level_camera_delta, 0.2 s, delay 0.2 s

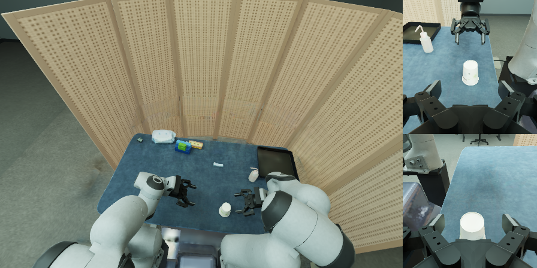R 239 995 343, -87 50 5, 6 0 100, 85. L -7 926 359, 86 50 -5, -5 0 -100, 85. Camera 1148, 3 75 66, 100 -3 0

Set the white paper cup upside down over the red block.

done
